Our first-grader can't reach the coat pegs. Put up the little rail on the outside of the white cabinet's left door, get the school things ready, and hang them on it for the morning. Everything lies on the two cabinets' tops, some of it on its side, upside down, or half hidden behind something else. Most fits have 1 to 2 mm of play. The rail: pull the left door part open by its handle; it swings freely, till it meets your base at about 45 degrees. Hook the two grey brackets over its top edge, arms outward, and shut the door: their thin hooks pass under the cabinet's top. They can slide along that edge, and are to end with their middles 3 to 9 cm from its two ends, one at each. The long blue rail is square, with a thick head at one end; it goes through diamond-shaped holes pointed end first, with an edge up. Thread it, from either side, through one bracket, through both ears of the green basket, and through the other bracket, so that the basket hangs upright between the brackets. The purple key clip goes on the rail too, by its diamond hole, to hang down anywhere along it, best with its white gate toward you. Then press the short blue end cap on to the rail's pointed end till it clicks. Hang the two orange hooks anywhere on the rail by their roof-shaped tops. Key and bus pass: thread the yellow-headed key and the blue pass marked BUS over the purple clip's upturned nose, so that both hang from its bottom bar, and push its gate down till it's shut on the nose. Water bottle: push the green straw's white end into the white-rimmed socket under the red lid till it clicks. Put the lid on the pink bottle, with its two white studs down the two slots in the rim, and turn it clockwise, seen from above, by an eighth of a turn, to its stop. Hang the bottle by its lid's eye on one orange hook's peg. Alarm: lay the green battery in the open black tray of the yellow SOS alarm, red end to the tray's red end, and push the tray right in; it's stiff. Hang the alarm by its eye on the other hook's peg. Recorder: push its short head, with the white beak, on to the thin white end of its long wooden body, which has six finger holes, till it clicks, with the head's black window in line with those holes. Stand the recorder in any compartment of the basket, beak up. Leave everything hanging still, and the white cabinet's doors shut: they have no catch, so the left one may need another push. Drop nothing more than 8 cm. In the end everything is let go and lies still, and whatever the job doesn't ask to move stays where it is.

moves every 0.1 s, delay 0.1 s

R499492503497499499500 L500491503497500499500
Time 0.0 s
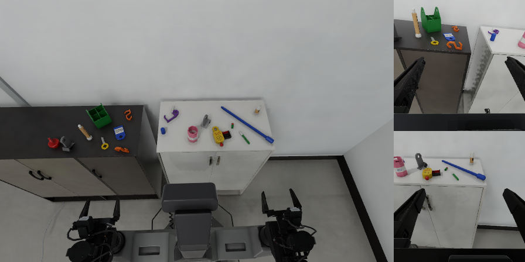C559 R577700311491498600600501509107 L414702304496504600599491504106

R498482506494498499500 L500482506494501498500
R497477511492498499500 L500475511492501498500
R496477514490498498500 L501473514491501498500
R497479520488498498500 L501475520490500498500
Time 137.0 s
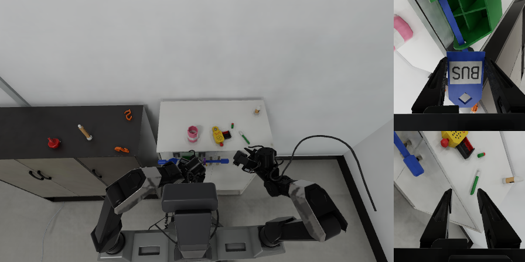C559 R552714358471557577546438564036 L487732347497579561456554428047

L527512484504518508490
L527514484504518509490
L526517485504517509490
L526519486504517509490
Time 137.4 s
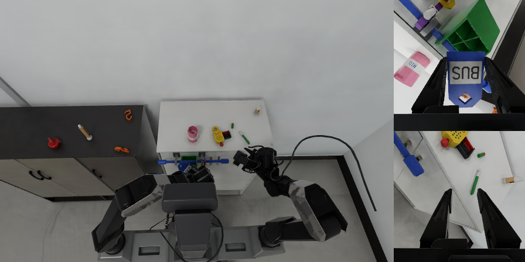C559 R552714358471557577546438564036 L498738341504576565431549447047

L525523488504516510490
L523528489504515510490
L519532492503514510490
L516533496502512509490
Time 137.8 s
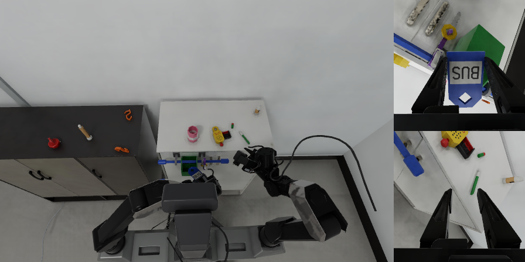C559 R552714358471557577546438564036 L506747338507574567417542463047

L513535498501510509490
L512535499501510509490
L508522499501506505490
L507519500501505504490
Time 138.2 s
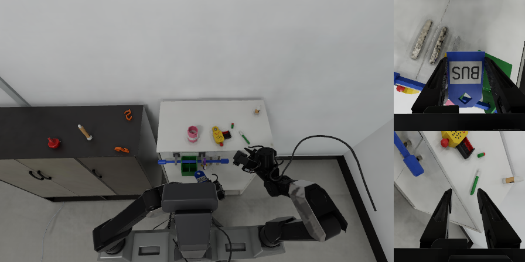C559 R552714358471557577546438564036 L510759338507574566408531475047

L509518500502506504490
L509520500502506504490
L505516499501504503490
L505511501501503502490
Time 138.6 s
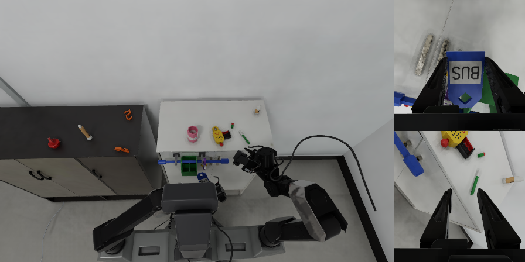C559 R552714358471557577546438564036 L512766338507574567405526482047

L505509503501503502490
L505508503
L503508503500502501490
L503508503
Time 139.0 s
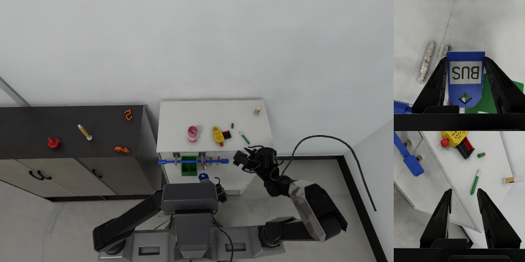C559 R552714358471557577546438564036 L514768339508573567404524485047

L503507503501501501490
L503508504501502501490
L502506503
L501503502
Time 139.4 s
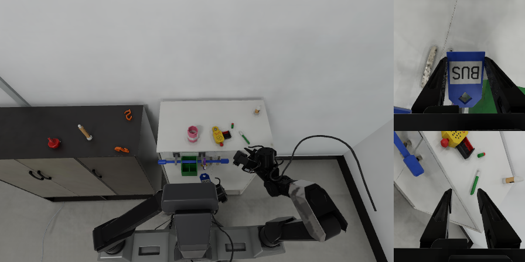C559 R552714358471557577546438564036 L514771340509573568404523488047

hold
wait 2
L500496507
L501491513
L501492516
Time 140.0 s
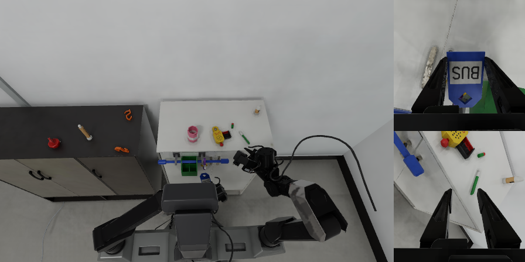C559 R552714358471557577546438564036 L514770342509573568403523488047

L501494515500499500490
L501499511
L500501510
L500504508
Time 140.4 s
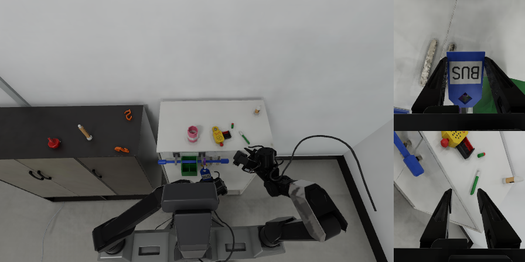C559 R552714358471557577546438564036 L515769347508573568403523487047

L499506507
L500506507502500500490
L499506507503500500490
L499506507506500500490
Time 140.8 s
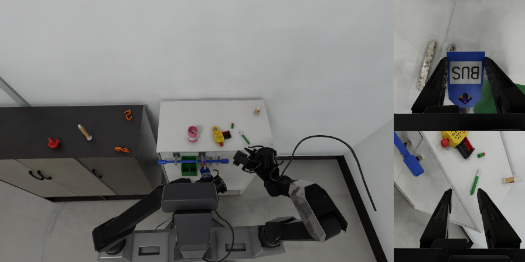C559 R552714358471557577546438564036 L515771349509571570404524489047

L499505507509500500490
L499506506510500500490
L498506505510500501490
L499506506511500501490
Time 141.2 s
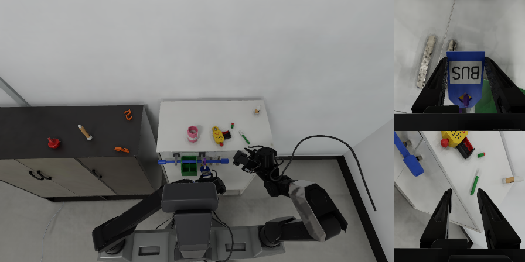C559 R552714358471557577546438564036 L514772353508561578404525491047

L500506506512500500490
L500505505512500500490
L499505505511500500490
L499504504510500500490
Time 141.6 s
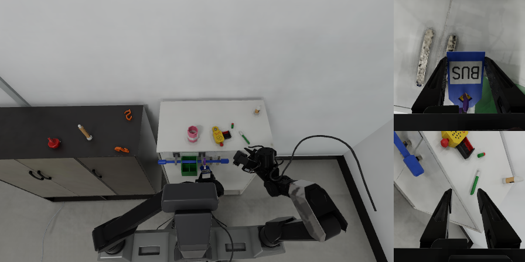C559 R552714358471557577546438564036 L515773356508547588403525495047

L499504504508500500490
L499505505506500500490
L499504505505500500490
L499503502
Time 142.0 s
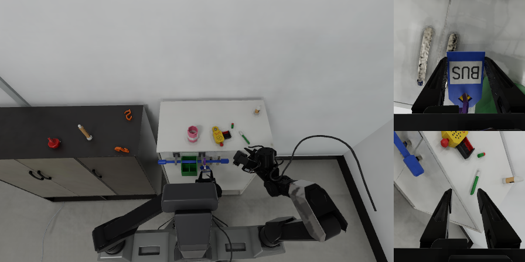C559 R552714358471557577546438564036 L515774358508539592403525498047

hold
hold
hold
L499501500500500500522
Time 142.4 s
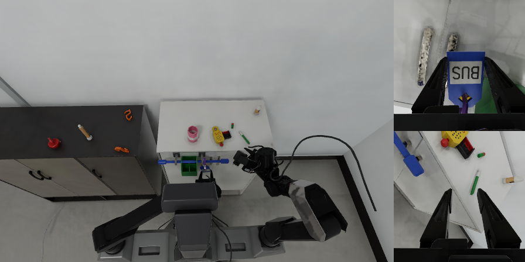C559 R552714358471557577546438564036 L515774358508538592403525498048

L499501500500500500522
L500500500500500500519
hold
hold
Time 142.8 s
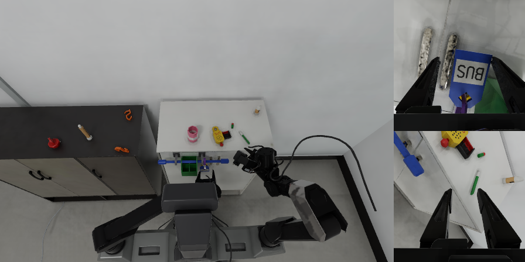C559 R552714358471557577546438564036 L515774358508538592403526498068

hold
hold
L498494487
L497489475
L500483469497506502500
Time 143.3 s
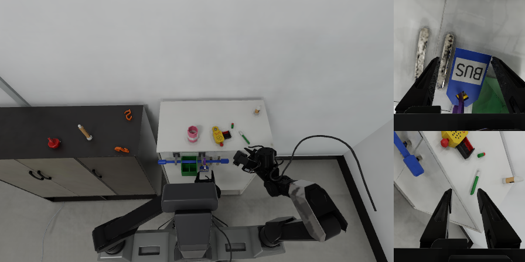C559 R552714358471557577546438564036 L513773355506538592403525497068

L504480471494511505500
L502478480492513507500
L502478485492515507500
L502478487492516506500
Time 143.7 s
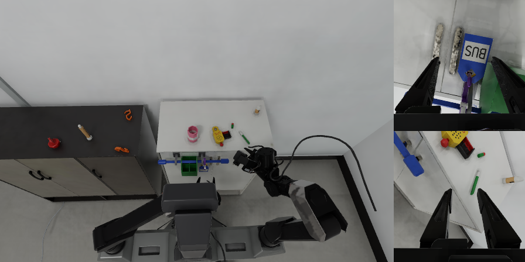C559 R552714358471557577546438564036 L516765344522549584403517515068

L501478487492516506500
L501477487492516505494
L502476487492516503494
L500474487493517502494
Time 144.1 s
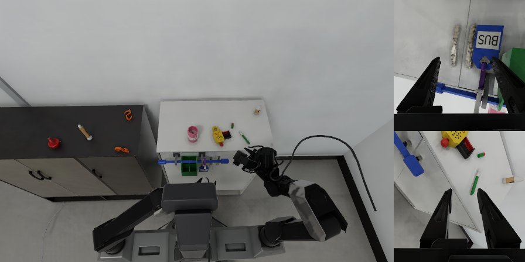C559 R552714358471557577546438564036 L517758339536559572407514534063

L498472488493517502500
R491503499498496494493 L492468492494513502500
R482506497497491488493 L488465496495510501500
R475508495497487486490 L483466501496504500495
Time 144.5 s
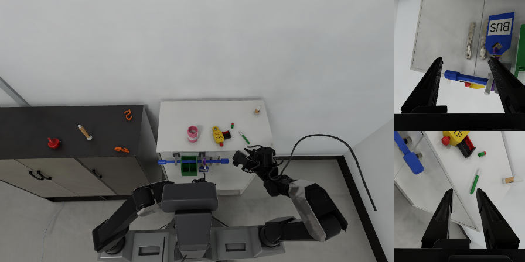C559 R549715357472561574535435567029 L515745335548566558416516552060

R475509495497486485494 L479468505497499500495
R476509495497486485493 L477471509498496501494
R476509495497487486495 L477472511499493500500
R477509495497487486491 L476474513500491500495
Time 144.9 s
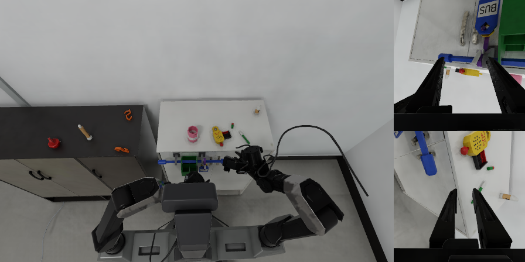C559 R542717355473568568512432572022 L507736337545569557414516548053

R477509495498487485493 L476475514500490500500
R477509495498487485492 L475476516501488499500
R477510494498486485494 L475476517501487499500
R478509495498487485494 L474478517502486500495
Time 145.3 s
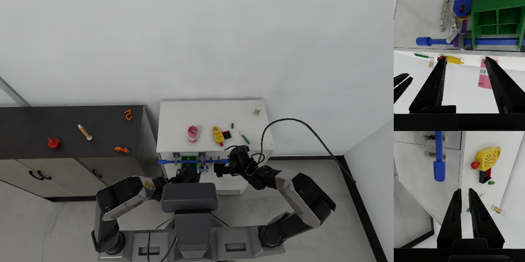C559 R535720353476574563485433572010 L497728343535569564407515534050

R478509495498487485500 L474478518502485500495
R477509495498487485500 L474480517502485499494
R478510494498487485500 L474480518503485499500
R478510494499486485500 L473482518502485500500
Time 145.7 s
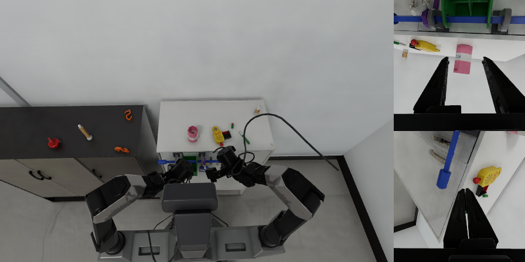C559 R528723351482578559459439568005 L486721349520567572402514515043

R479510494499487485500 L472483518501485500500
R479509495499487485500 L470485517500485500495
R479509495499487485500 L470486517499485499495
R479510495499487485500 L469488516497486499495
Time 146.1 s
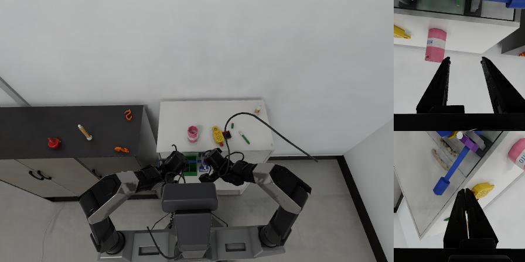C559 R521725349488581557437449558005 L474716355505567574401513494039

R480510494499487484500 L468490516496486498500
R480511495500487484500 L467493515494486498500
R479512496500487485500 L467495515493486498500
R483518502500489488500 L467497514491485497500
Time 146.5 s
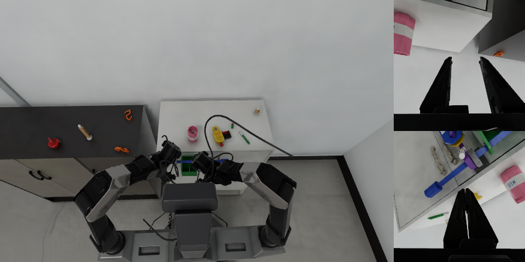C559 R514728348495582557418464545005 L461713360492573568404513475037

R487523507500492490500 L467499514490485496500
R494518506500496494500 L467502513489485495500
R497510503 L466504512488485494500
R499503500 L468505510488486494500
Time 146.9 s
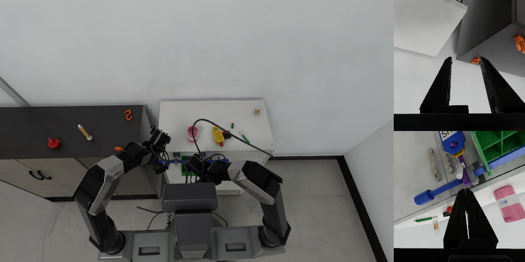C559 R511734349499582557412472539005 L448714364486583554412515454037

R499500500 L470506510488486493500
L472507509487486492500
L472507508487485492500
L474507507488486492500
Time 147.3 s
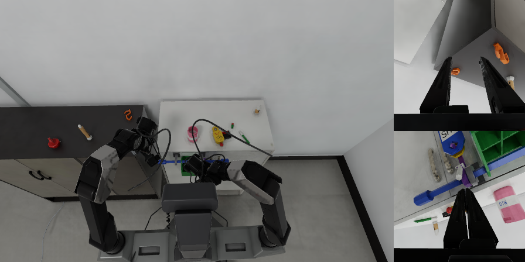C559 R511733349499582557412471539005 L437717366488593535424514436037

L476508507489486491500
L477508506489486490500
L477509505489486490500
L478509505489486490500
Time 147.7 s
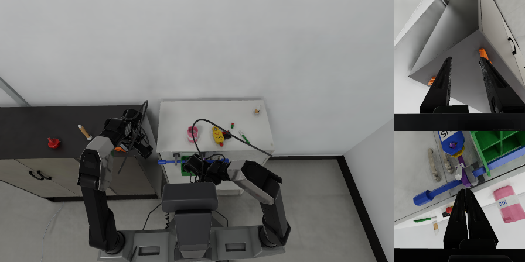C559 R511733349498582557412471539005 L429720368497598519439513422037

L479509505489486490500
L480509505490486490500
L480509504490486489500
L481510504490486488500
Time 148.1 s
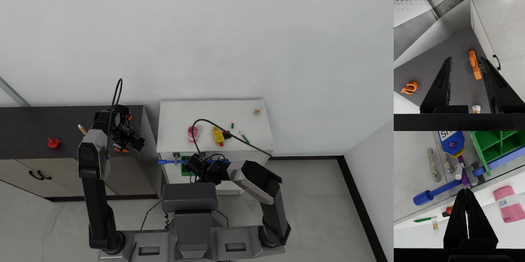C559 R511733349498582557412471539005 L422723368510599506456510411037

L481510504491486489500
L487506503495491494500
L489505502495493494500
L491505501495492492500
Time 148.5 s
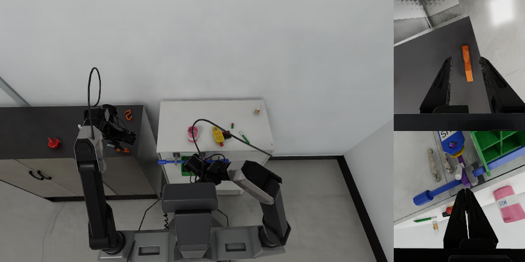C559 R511733349498582557412471539005 L416726369523597499471506405037

L490506502495491493500
L492505501496494496500
L495503501497496496500
L495503501497495495500
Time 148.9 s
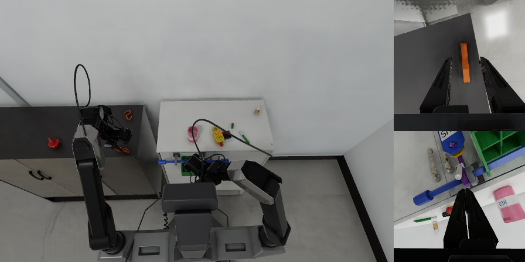C559 R511733349498582557412471539005 L414728370530595496478503403037

L493504501497494495500
L493504501496493495500
L493504501496494495500
L495503501498497497500
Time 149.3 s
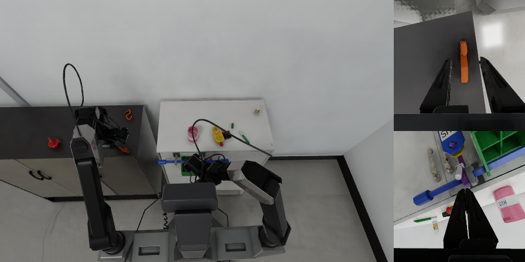C559 R511733349498582557412471539005 L411729370537593495486500401037

L498501500
hold
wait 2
R501506503
R501512506
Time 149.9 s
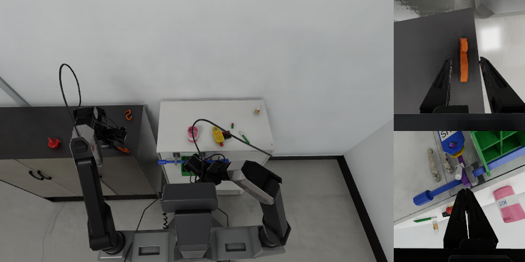C559 R510733350498582558412471538005 L411730370538592495487500401037

R502516506
R503518505
R501517498
R501516492
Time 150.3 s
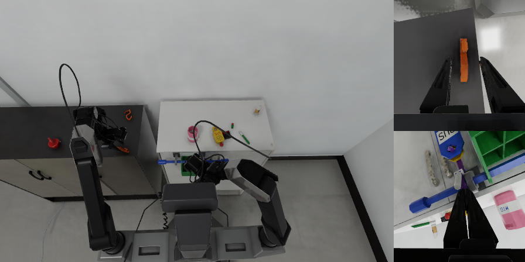C559 R510739351498581558412471538005 L411730370538592495487500401037

R501516489
R500517488
R500518490
R500519493
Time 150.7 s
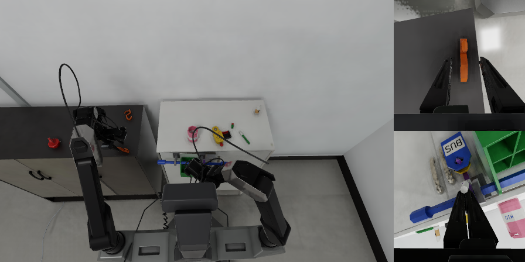C559 R510744349498581558412470538005 L411730370538592495487500401037

R501521497
R502521500
R503520504
R503519507
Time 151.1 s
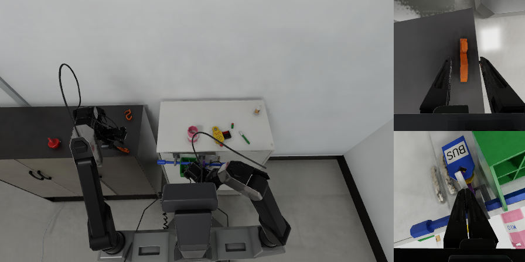C559 R510751349498581558412470538005 L411730370538592495487500401037

R503513510
R502508511
R502503512
R501501512
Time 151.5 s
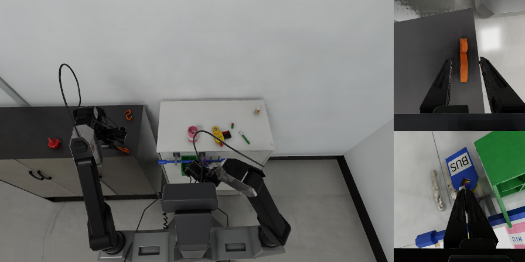C559 R510754353498582557412472538005 L411730370538592495487500401037

R501501512
R501501512
R502500509
R502500505
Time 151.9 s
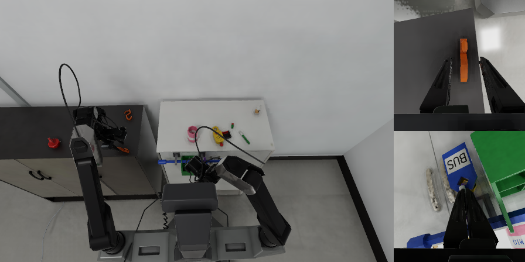C559 R510754356498582557412472538005 L411730370538592495487500401037

R501499496
R501499489
R500499484 L505508500
R500498482 L510516498
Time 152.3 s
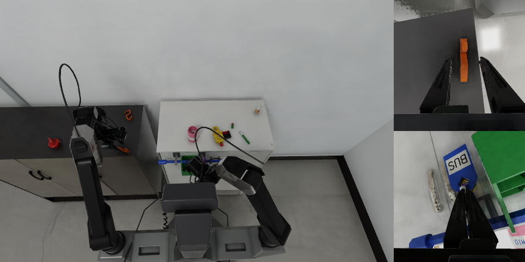C559 R511754353499582557412472539005 L411730370538592495487500401037

R500494481 L510517497
R499490479 L508514497
R498485477 L506513499
R498483476 L506513499
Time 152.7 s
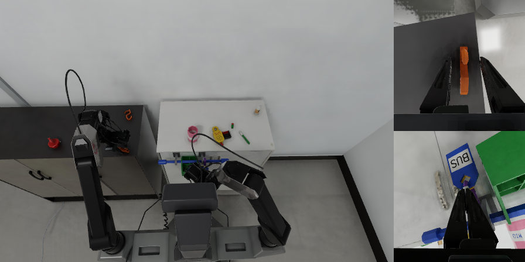C559 R511751345499582557412472539005 L414737369538592495487500401037

R499487485 L504508499501500500464
R499493493 L502503500501500500464
R500498498 L501500500500500500477
L501500501500500500492
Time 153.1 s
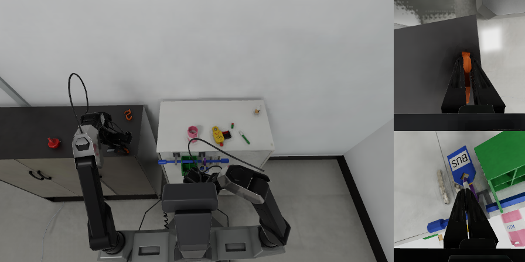C559 R510749342498582558412471538005 L414738369538592495487500401009

L501501501500500500492
L501501501500500500492
L500492500
L499484499
L499482499
L499488500
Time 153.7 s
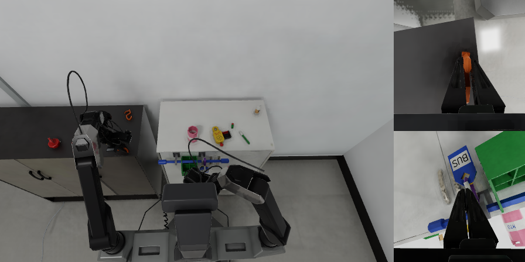C559 R510749342498582558412471538005 L415734369538592494487499401009

L499490500
L499491499
L499490500
L499491500
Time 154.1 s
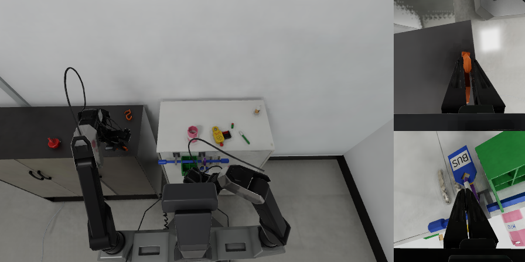C559 R511749342498582558412471538005 L415730368538592495487500401009

L499491500
L499492499
L499492500
L499495500
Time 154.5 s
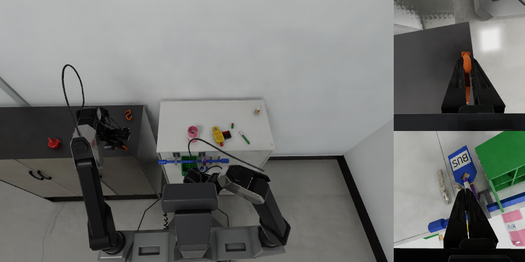C559 R510749342498582558412471538005 L415727368538592495487500401009

hold
hold
hold
R503492491500501501500 L506503495503507504492
R505484482499503503500 L513504490507513507492
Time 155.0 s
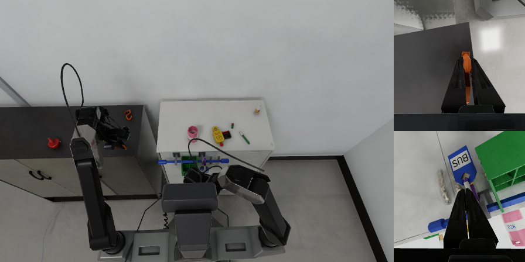C559 R512747340499582557413471540005 L415728368535594496482502402009

R510477488498507508500 L519503487508517509492
R515474499498511512500 L520503486508517509492
R520474508499513514500 L519505487509516508492
R521475511499514514500 L518505486509516508492
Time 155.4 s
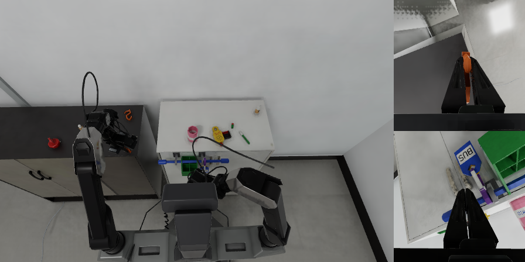C559 R516740338495584554422463551005 L422729364524597500463509408009

R521475512499514514500 L517504486509516508492
R521475512500514513500 L518504487510516508492
R522476511500514513500 L518504487510516508492
R521477511500514514500 L518504487510516508492
